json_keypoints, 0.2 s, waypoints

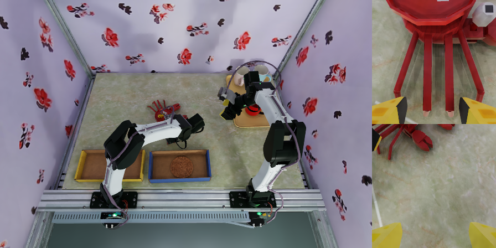R 377 -188 158, 19 58 -79, 95 -32 -1, 61. L 299 47 52, 44 25 -86, 46 -89 -2, 48. Camera -174 2 949, 51 -1 -86, -1 -100 1
{"right": {"points": [354.4, -258.3, 252.7, 339.2, -175.1, 158.5, 415.6, -201.1, 157.8]}, "left": {"points": [246.4, 16.7, 155.8, 314.7, 16.2, 51.4, 283.4, 77.0, 53.0]}}

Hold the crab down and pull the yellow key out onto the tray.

{"right": {"points": [354.6, -258.4, 252.7, 338.9, -175.1, 158.4, 416.3, -201.4, 157.7]}, "left": {"points": [254.7, 17.3, 144.7, 323.4, 15.2, 40.6, 292.6, 75.6, 41.2]}}
